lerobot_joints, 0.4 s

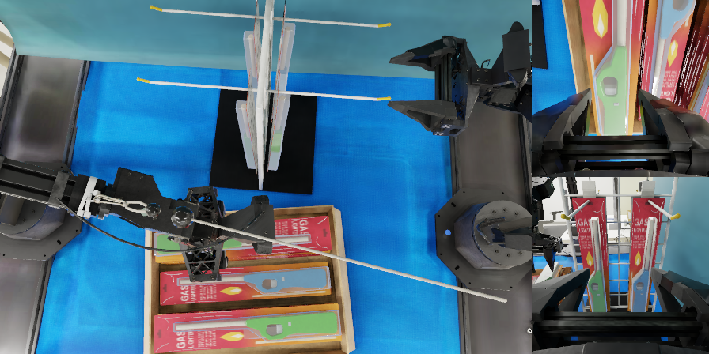R joints -75 -24 54 99 75 -121, 194 -208 310, 4 100 0, 100 -4 0, 70. L joints -8 6 15 1 64 -16, -50 80 143, 1 -9 -100, -99 -13 0, 51. Camera -141 -16 916, 27 1 -96, 6 -100 1
{"right_j1.pos": -75.4, "right_j2.pos": -23.9, "right_j3.pos": 53.8, "right_j4.pos": 98.6, "right_j5.pos": 75.2, "right_j6.pos": -120.7, "right_grip.pos": 99, "left_j1.pos": -8.0, "left_j2.pos": 6.0, "left_j3.pos": 14.8, "left_j4.pos": 1.2, "left_j5.pos": 64.0, "left_j6.pos": -15.8, "left_grip.pos": 73}

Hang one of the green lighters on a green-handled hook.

{"right_j1.pos": -75.4, "right_j2.pos": -23.9, "right_j3.pos": 53.8, "right_j4.pos": 98.6, "right_j5.pos": 75.2, "right_j6.pos": -120.7, "right_grip.pos": 99, "left_j1.pos": -8.0, "left_j2.pos": 6.4, "left_j3.pos": 18.2, "left_j4.pos": 1.4, "left_j5.pos": 59.8, "left_j6.pos": -15.4, "left_grip.pos": 71}
